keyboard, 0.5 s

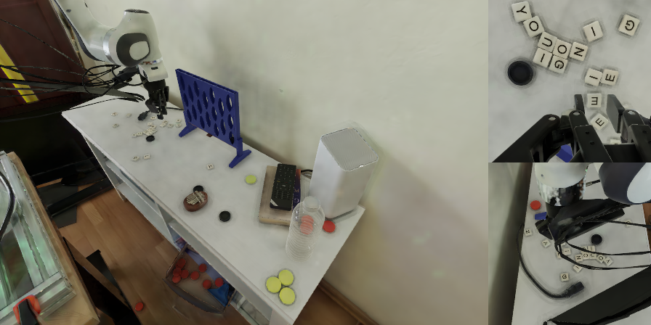R -326 508 803, -2 100 0, 22 1 98, 28. Camera 569, -2 69 72, 100 3 0

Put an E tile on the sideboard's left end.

> d1 f1 w1
